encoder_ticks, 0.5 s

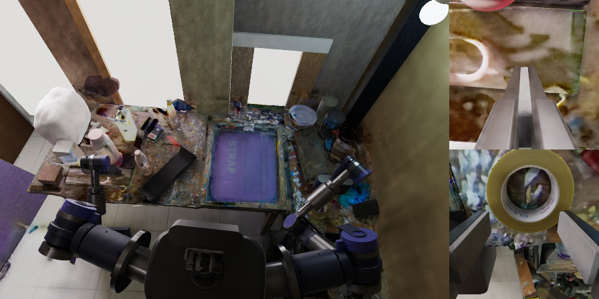R joints 129 -95 -40 -106 -44 129 -53, 400 -508 134, -12 0 -99, 0 -100 0, 52. L joints 73 87 -112 -111 3 111 3, 429 595 92, 29 5 -96, 9 -100 -3, 0. Camera -150 -40 1371, 53 4 -85, 10 -100 2
3513,964,1597,839,1546,3510,1446,52,2879,3037,776,784,2080,3316,2077,0

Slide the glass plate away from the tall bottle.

3511,962,1600,840,1548,3510,1446,52,2916,3078,792,840,2111,3121,2097,0
